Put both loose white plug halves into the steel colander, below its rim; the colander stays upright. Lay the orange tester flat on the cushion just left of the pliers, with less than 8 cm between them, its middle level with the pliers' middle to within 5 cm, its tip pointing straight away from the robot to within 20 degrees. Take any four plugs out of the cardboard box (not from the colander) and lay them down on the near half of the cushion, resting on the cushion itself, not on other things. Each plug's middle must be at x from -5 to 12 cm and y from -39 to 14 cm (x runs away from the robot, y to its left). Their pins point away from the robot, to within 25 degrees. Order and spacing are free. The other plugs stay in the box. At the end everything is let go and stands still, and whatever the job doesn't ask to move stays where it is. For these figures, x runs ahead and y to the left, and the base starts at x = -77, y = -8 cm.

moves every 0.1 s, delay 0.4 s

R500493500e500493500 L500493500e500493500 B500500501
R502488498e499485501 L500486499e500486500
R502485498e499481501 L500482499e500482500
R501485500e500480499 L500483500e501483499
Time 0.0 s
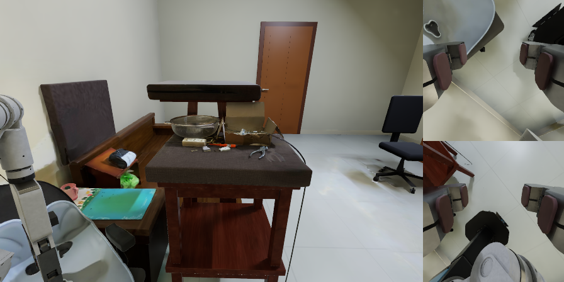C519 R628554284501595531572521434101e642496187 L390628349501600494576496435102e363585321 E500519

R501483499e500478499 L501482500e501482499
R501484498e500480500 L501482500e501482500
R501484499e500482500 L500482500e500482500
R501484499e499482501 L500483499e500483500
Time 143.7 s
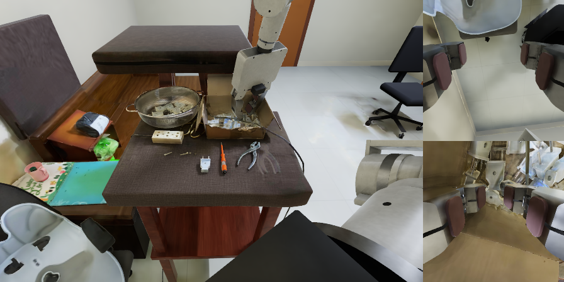C540 R533610424493596529409505459040e600483340 L345625267504600496599495488102e338584229 E465540

hold
hold
hold
hold
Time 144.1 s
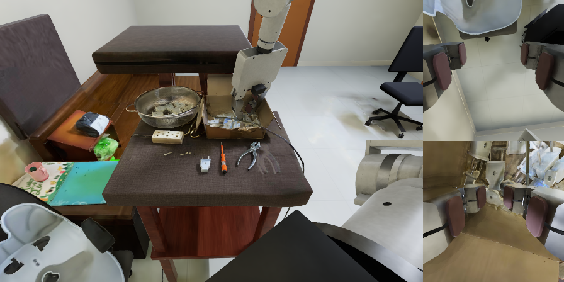C540 R533610424493596529409505459041e600483340 L345625267504600496599495488102e338584229 E465540

hold
hold
hold
hold
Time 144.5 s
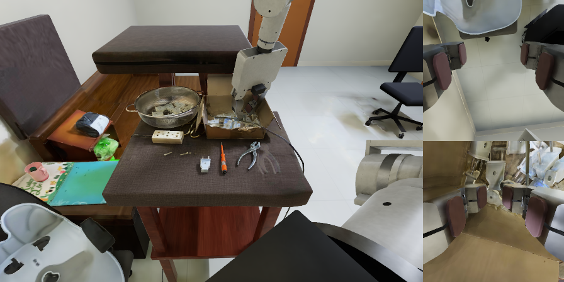C540 R533610424493596529409505459039e600483340 L345625267504600496599495488102e338584229 E465540

hold
hold
hold
hold
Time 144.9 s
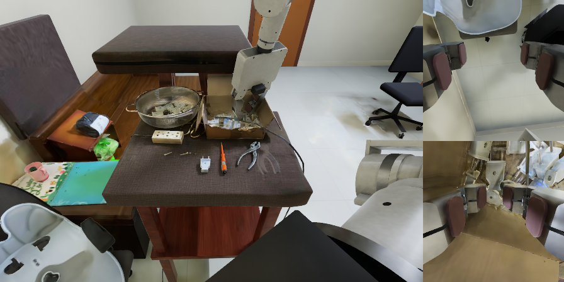C540 R533610424493596529409505459037e600483340 L345625267504600496599495488102e338584229 E465540

hold
hold
hold
R500500500500500500505
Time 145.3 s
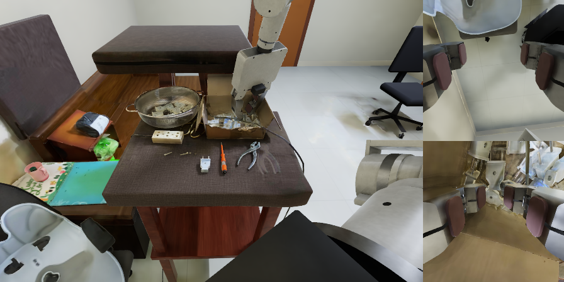C540 R533610424493596529409505459039e600483340 L345625267504600496599495488102e338584229 E465540

hold
hold
hold
hold
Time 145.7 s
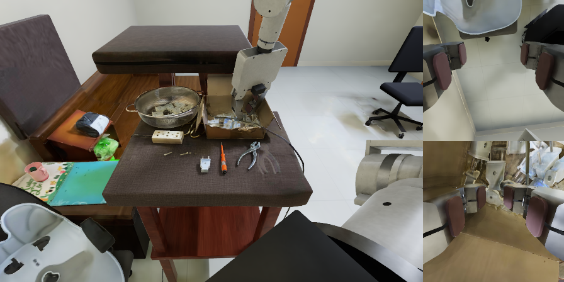C540 R533610424493596529409505459042e600483340 L345625267504600496599495488102e338584229 E465540

hold
hold
R500501500
R500503501
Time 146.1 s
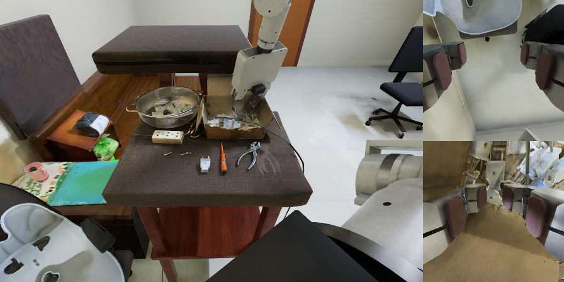C540 R533610424493596528409505459040e600483340 L345625267504600496599495488102e338584229 E465540

R500503501500500500496
R500502500
R499501500500499500495
R499500500500499500495
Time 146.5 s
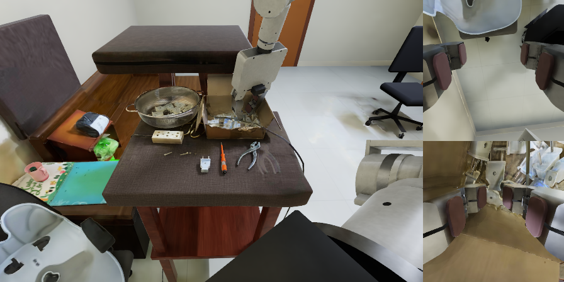C540 R533610424493596529409505459039e600483340 L345625267504600496599495488102e338584229 E465540

R500500500500500500505
hold
hold
hold
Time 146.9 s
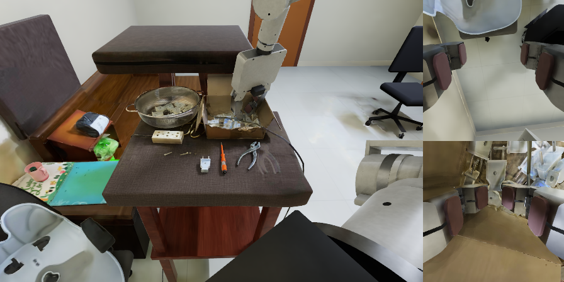C540 R533611424493596529409505459025e599483340 L345625267504600496599495488102e338584229 E465540

hold
hold
hold
hold
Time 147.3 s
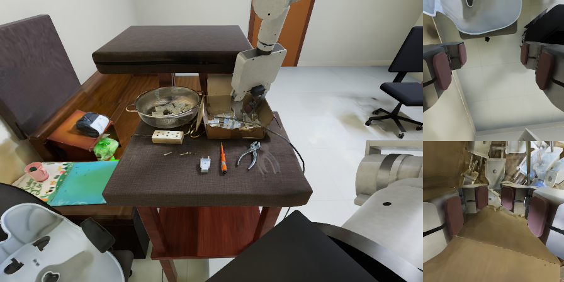C540 R533611424493596529409505459024e600483340 L345625267504600496599495488102e338584229 E465540

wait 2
R500498500
R500496499
R501492498
R501489497
R501479494
R502470492
R501466492
R501467491
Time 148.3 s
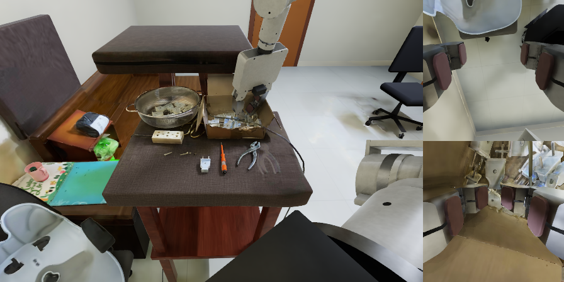C540 R535609423494596528409506459024e600482339 L345625267504600496599495488102e338584229 E465540

R500481495
R500495500
R500499500
hold
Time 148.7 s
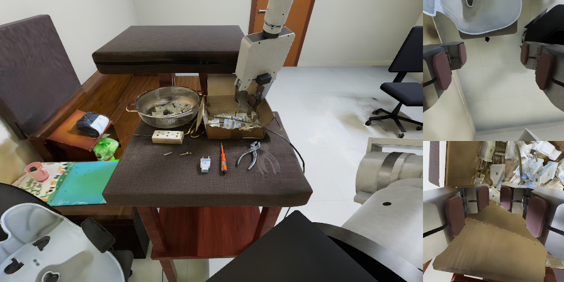C540 R536598420494596528409506459024e603481336 L345625267504600496599495488102e338584229 E465540

hold
R498506501495501498526
R497513502490501495526
R497513502494500497507
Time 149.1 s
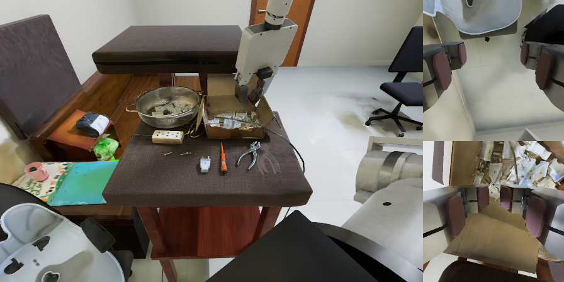C540 R535594419493596529409505459024e603480335 L345625267504600496599495488102e338584229 E465540

R497511502
R500505501
hold
hold
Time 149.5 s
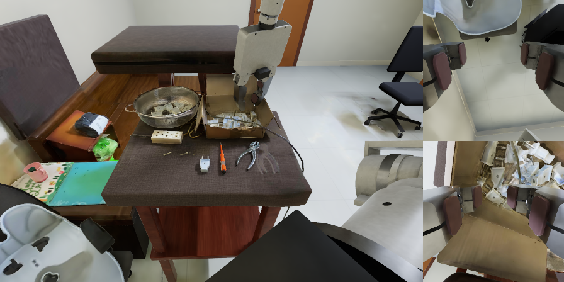C540 R534598420497598520409506459048e597482340 L345625267504600496599495489102e338584229 E465540

hold
hold
hold
hold
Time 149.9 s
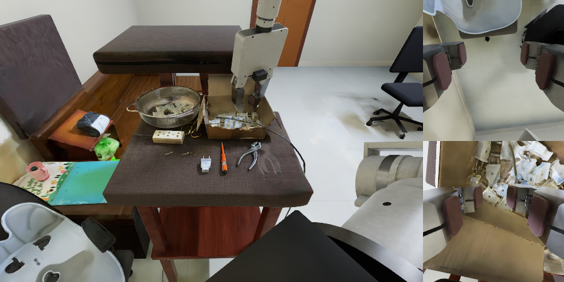C540 R534599420497598520409506459051e596483341 L345625267504600496599495488102e338584229 E465540

hold
hold
hold
R500500500500500500505
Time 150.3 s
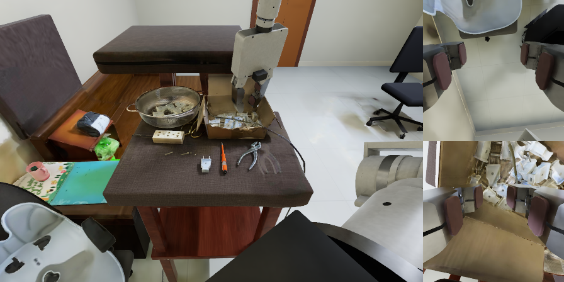C540 R534599420497598520409506459051e596483341 L345625267504600496599495488102e338584229 E465540

hold
hold
hold
hold
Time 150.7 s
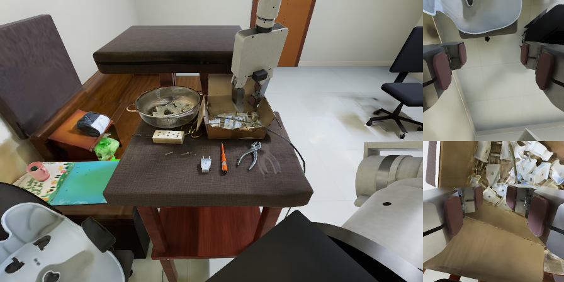C540 R534599420497598520409506458051e596483341 L345625267504600496599495488102e338584229 E465540

hold
hold
hold
hold
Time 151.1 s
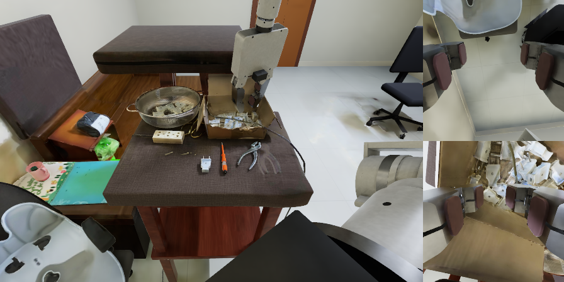C540 R534599420497598520409506458050e596483341 L345625267504600496599495488102e338584229 E465540

hold
hold
hold
hold
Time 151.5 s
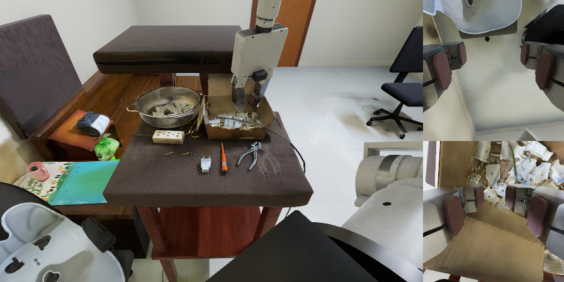C540 R534599420497598520409506458049e596483341 L345625267504600496599495488102e338584229 E465540

hold
hold
hold
hold
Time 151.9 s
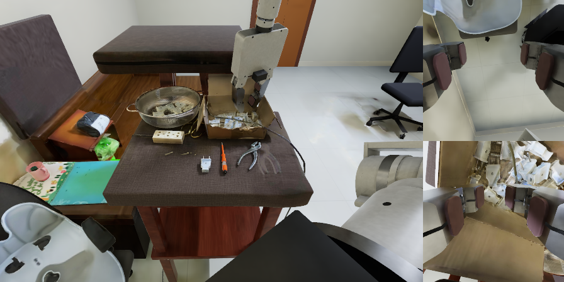C540 R534599420497598520409506458050e596483341 L345625267504600496599495488102e338584229 E465540

hold
hold
hold
hold
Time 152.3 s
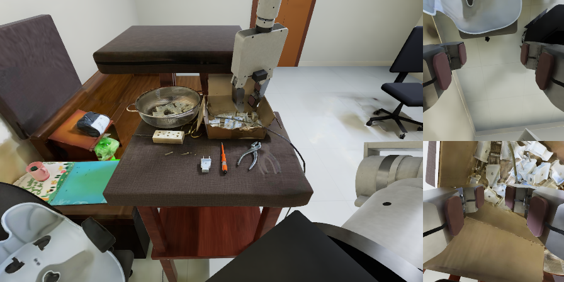C540 R534599420497598520409506458049e596483341 L345625267504600496599495488102e338584229 E465540

hold
hold
hold
hold
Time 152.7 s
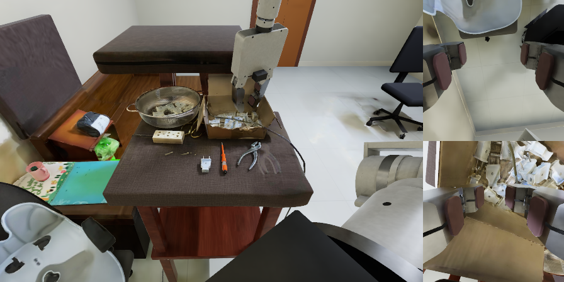C540 R534599420497598520409506458047e596483341 L345625267504600496599495488102e338584229 E465540

hold
hold
hold
hold
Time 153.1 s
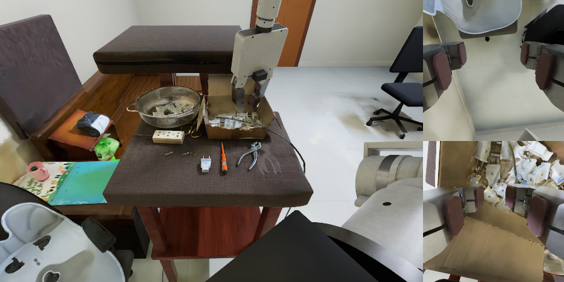C540 R534599420497598520409506458047e596483341 L345625267504600496599495488102e338584229 E465540

hold
hold
hold
hold
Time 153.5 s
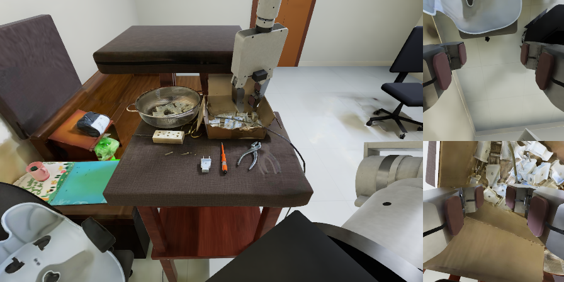C540 R534599420497598520409506458047e596483341 L345625267504600496599495488102e338584229 E465540

hold
hold
hold
hold
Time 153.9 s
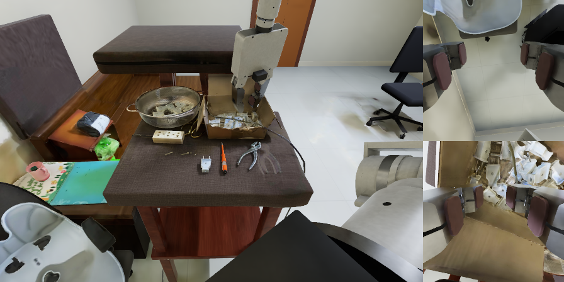C540 R534599420497598520409506458047e596483341 L345625267504600496599495488102e338584229 E465540

hold
hold
hold
hold
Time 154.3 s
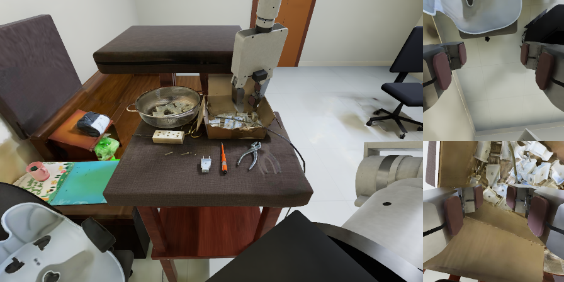C540 R534599420497598520409506458049e596483341 L345625267504600496599495488102e338584229 E465540

hold
hold
hold
hold
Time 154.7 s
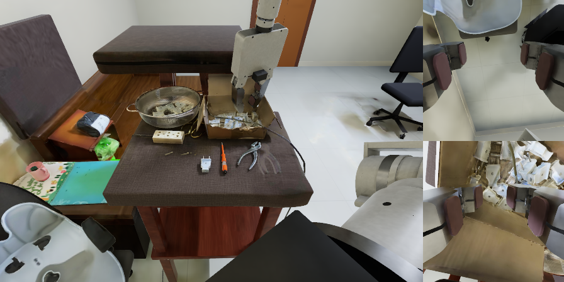C540 R534599420497598520409506458048e596483341 L345625267504600496599495488102e338584229 E465540

hold
hold
hold
hold
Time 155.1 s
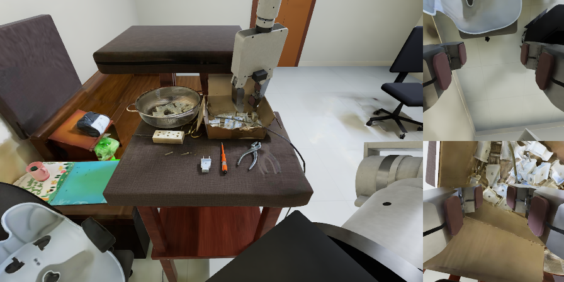C540 R534599420497598520409506458050e596483341 L345625267504600496599495488102e338584229 E465540

hold
hold
hold
hold
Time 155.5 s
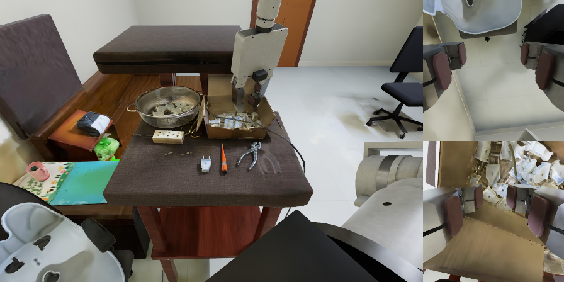C540 R534599420497598520409506458051e596483341 L345625267504600496599495488102e338584229 E465540

hold
hold
hold
hold
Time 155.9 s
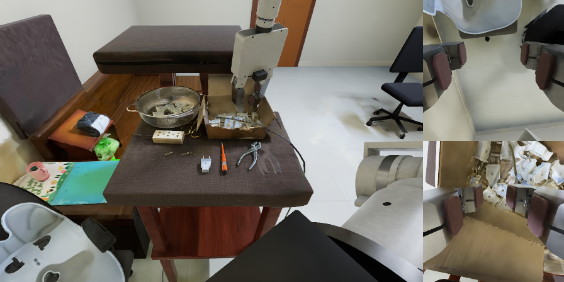C540 R534599420497598520409506458051e596483341 L345625267504600496599495488102e338584229 E465540

hold
hold
hold
hold
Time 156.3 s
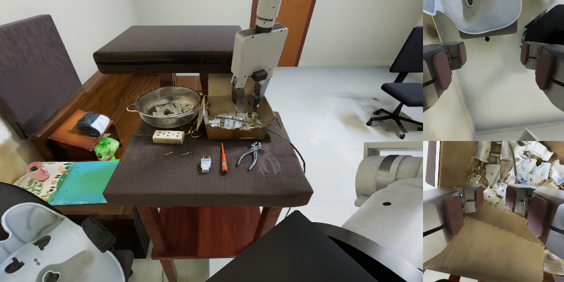C540 R534599420497598520409506458052e596483341 L345625267504600496599495488102e338584229 E465540

hold
hold
hold
R500511503500501500492
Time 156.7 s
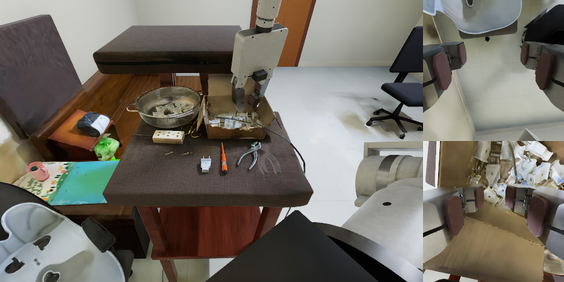C540 R534599420497598520409506458051e596483341 L345625267504600496599495488102e338584229 E465540

R501523506500501499495
R502525504500500499507
R501522504
R501515503
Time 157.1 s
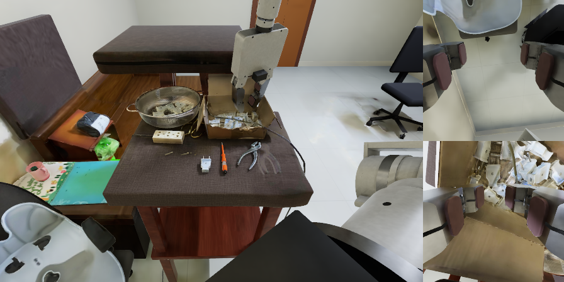C540 R533601421496598521409505459034e595483342 L345625267504600496599495488102e338584229 E465540

R501511501
R500505500
hold
hold
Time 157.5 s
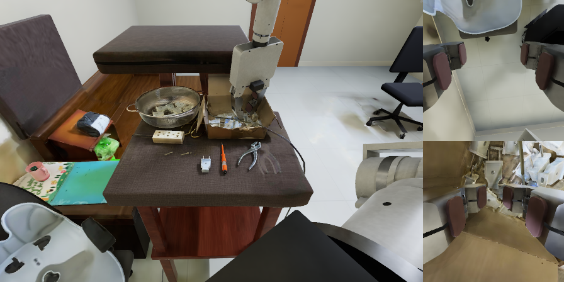C540 R534610423497598521409506459037e594484345 L345625267504600496599495488102e338584229 E465540

hold
hold
hold
hold
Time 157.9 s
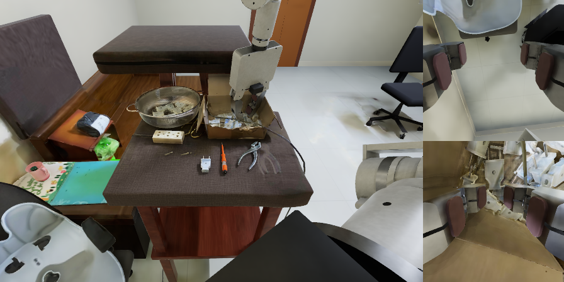C540 R534611423497598521409506459039e594485345 L345625267504600496599495488102e338584229 E465540

hold
R501501499
R502503497
R502502498500500500494
R501501499500500500493
R500501499500500500496
hold
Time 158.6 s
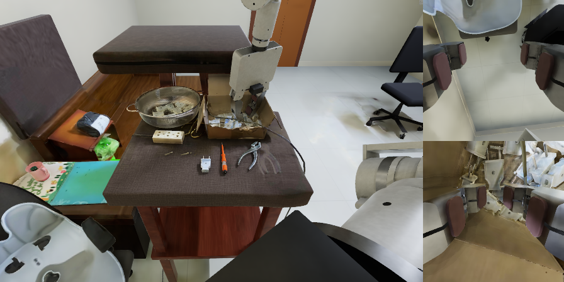C540 R534612422497598521409506459039e594485345 L345625267504600496599495488102e338584229 E465540

hold
R500499500
hold
hold
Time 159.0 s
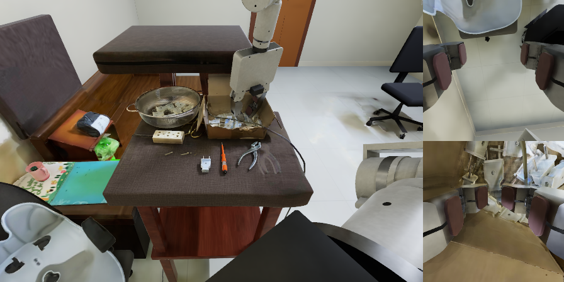C540 R534612422497598521409506459023e595485345 L345625267504600496599495488102e338584229 E465540

R500498501
R499497501
R498494502
R498491503
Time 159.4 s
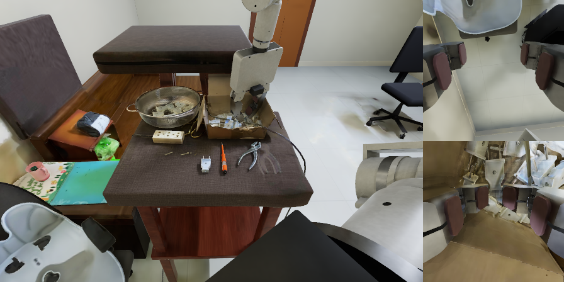C540 R534612422497598521409506459023e595485345 L345625267504600496599495488102e338584229 E465540

R500480498
R501470493
R500465492
R500466492
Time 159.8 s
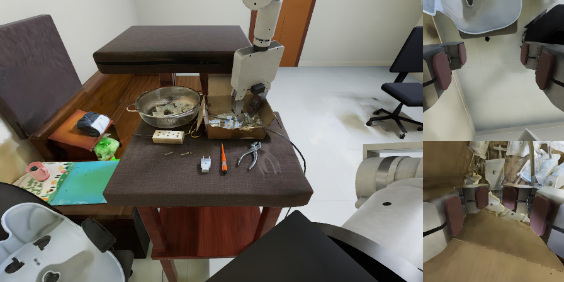C540 R535610423498598521409506460023e595484344 L345625267504600496599495488102e338584229 E465540

R499480496
R499494500
hold
hold
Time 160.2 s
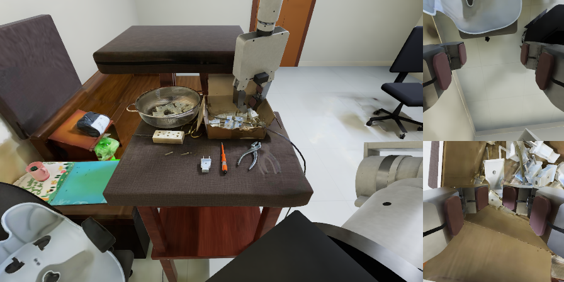C540 R536598419498598520409507460023e596483341 L345625267504600496599495488102e338584229 E465540

hold
hold
hold
R499485495
